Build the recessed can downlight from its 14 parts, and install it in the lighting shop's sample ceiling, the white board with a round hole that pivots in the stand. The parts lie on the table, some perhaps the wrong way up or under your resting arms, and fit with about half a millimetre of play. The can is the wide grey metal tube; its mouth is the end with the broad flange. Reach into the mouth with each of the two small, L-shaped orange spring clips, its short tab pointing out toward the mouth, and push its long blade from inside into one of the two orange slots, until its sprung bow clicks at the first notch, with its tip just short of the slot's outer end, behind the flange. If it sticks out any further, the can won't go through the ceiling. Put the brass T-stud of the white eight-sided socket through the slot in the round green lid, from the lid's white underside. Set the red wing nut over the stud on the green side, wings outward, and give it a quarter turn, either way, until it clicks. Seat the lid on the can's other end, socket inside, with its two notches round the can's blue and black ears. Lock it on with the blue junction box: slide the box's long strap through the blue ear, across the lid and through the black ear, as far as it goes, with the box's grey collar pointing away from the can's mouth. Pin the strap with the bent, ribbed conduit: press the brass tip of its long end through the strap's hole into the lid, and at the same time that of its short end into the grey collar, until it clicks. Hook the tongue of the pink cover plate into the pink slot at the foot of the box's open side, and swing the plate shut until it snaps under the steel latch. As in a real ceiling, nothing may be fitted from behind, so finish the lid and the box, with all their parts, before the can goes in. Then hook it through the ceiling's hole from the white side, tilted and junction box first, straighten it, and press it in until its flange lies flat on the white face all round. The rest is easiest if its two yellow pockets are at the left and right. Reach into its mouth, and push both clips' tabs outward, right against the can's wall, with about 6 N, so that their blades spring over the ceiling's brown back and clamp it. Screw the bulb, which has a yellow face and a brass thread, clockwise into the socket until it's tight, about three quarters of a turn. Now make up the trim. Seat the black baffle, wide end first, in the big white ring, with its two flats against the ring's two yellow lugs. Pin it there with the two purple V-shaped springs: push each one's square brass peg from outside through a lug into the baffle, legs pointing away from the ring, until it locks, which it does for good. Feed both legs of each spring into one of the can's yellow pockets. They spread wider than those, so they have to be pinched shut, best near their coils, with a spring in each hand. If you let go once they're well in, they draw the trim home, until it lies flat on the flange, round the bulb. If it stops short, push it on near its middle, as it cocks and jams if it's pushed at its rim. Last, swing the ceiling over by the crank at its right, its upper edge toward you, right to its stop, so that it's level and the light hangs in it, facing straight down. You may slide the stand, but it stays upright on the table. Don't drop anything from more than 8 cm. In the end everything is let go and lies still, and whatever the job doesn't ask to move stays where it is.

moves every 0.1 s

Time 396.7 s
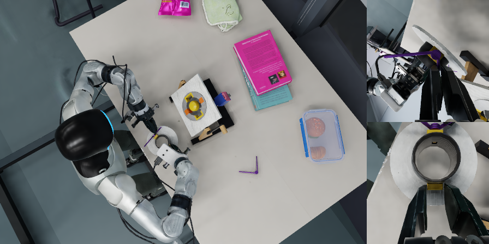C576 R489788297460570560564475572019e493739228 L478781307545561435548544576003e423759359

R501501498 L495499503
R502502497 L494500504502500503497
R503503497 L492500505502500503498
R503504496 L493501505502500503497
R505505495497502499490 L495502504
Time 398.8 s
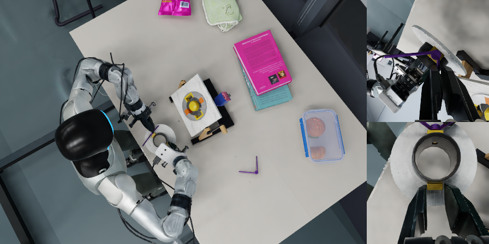C576 R487786298458567561563473573019e493740228 L476778309546566440544542580003e422755360

R507508493495503499490 L499503499
R508508493495503499490 L501504497
R508508493495503499490 L503505496
R507506494496503499490 L505504496
R506505495497502499490 L505503495
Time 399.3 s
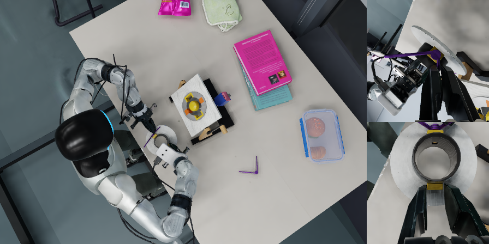C576 R488787297459569560564475573019e493739228 L477780308545567441543541580003e424755360

R504505497 L506503495
R503504498 L504502496
R501503498 L502501497
L501499498
L501499498
L501499498
L501499498
L501498498
L501498499
L501499499
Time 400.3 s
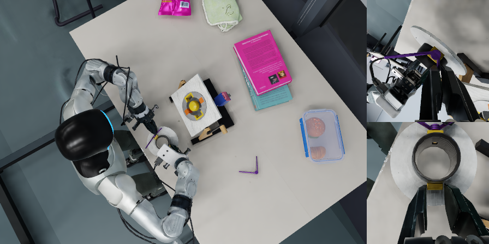C576 R489789296460570559564475573019e493739228 L478781307545568442543541580003e426756359

hold
hold
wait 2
R498499502 L502499497
R496499503 L504500496
R494498505 L506501495
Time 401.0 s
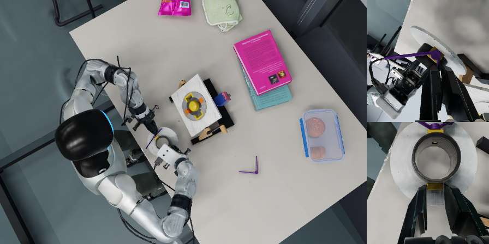C576 R489789296460571558565476572019e493739228 L478781307544569442543540581003e426756359

R492496507 L507500494
R491494509503499500490 L508499494
R488492510504498501490 L508498493
R488490511505496501490 L507497494
R487489511506495502490 L506496495
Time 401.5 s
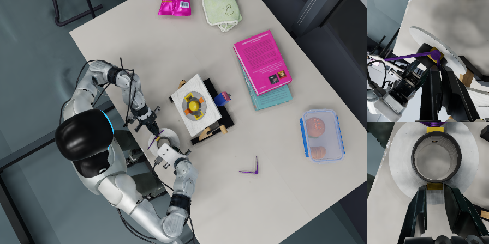C576 R490791295465575556568479571019e493739228 L480783306543570443543540581003e429757358

R487488512507495502490 L505495496
R487488512507495502490 L505495495
R489489510507495502490 L503494497
R492490508507494502490 L500493499
R494491506507495502490 L498493500
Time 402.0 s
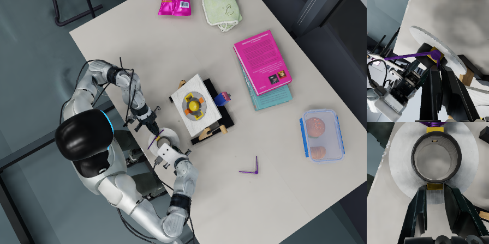C576 R490791295464574557567478571019e493739228 L480782306544569442543540581003e428757359

R496493503506496502490 L496494502
R497495502504497502490 L496496502
R501496500503498501490 L496497504
R503498498 L494498505
R503499498 L495499505
